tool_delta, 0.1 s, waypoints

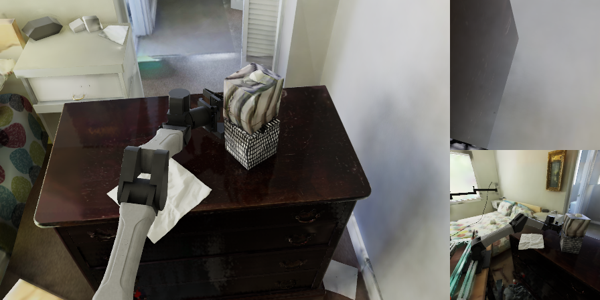R 39 767 841, 84 16 53, 1 -96 27, 74. Camera 860, 0 74 67, 100 0 0

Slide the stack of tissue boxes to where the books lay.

R447496505502491502500
